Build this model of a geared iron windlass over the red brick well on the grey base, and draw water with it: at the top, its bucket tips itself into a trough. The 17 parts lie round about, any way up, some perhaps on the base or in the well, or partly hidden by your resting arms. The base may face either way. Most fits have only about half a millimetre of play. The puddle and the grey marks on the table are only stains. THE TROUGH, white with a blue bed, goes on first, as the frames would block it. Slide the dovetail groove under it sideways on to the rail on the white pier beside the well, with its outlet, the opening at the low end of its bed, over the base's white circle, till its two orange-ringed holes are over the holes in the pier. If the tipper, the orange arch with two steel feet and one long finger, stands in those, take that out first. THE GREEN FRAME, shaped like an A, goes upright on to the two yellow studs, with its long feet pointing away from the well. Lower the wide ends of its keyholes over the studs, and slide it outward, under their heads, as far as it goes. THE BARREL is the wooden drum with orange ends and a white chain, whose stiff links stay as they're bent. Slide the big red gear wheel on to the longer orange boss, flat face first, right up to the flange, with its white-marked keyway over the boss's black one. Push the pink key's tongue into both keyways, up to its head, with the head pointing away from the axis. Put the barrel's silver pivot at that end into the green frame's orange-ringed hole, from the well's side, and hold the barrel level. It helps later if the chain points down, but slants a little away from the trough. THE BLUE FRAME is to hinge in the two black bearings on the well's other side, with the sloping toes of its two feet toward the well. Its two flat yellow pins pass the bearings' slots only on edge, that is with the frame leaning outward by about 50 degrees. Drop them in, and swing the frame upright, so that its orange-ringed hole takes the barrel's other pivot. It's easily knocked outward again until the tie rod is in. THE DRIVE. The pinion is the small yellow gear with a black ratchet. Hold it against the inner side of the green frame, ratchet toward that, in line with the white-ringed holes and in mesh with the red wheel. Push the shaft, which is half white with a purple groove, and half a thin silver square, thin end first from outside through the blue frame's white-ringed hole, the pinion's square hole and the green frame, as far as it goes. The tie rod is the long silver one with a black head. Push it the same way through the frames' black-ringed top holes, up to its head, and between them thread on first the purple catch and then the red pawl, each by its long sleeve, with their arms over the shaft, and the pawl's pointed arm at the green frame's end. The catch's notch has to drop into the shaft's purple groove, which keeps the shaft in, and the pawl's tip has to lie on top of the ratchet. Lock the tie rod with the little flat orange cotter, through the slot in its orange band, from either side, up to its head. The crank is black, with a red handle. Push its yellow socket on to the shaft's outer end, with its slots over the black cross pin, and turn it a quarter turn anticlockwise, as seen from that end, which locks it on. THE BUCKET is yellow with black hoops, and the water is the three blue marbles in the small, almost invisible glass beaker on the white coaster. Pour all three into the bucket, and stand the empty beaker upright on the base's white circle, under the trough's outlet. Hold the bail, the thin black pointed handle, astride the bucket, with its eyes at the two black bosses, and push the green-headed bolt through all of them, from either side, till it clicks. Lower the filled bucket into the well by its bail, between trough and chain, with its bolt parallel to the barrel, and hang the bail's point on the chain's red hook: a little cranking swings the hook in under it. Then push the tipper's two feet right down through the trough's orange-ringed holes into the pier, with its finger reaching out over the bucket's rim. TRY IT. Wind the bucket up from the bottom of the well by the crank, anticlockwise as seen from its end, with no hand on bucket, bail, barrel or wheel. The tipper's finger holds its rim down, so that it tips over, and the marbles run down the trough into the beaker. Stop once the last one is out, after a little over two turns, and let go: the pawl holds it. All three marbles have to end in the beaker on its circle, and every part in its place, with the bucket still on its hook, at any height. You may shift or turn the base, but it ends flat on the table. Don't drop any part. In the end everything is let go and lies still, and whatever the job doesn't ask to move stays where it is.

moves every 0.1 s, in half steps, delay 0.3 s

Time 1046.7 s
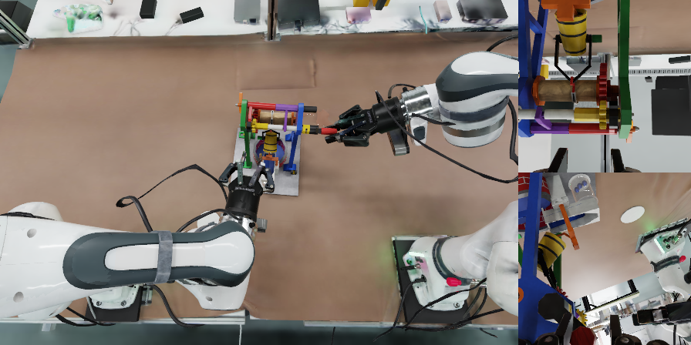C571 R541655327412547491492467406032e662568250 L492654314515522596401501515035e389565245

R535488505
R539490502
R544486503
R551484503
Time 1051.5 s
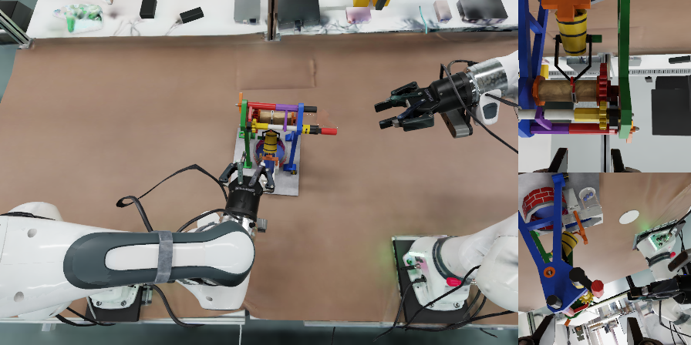C571 R569640331412547491492467406059e674575232 L492654314515522596401501515035e389565245

hold
hold
hold
hold
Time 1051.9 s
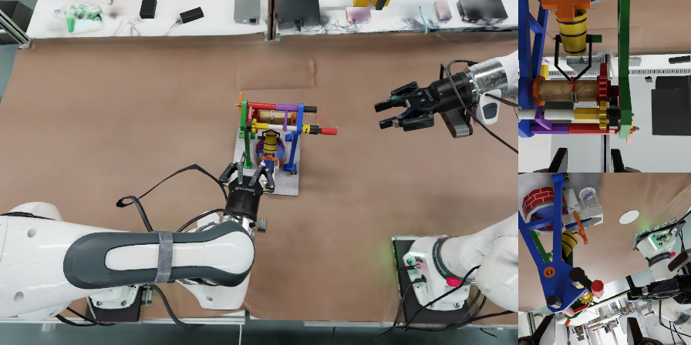C571 R569640331412547491492467406059e674575232 L492654314515522596401501515035e389565245

done
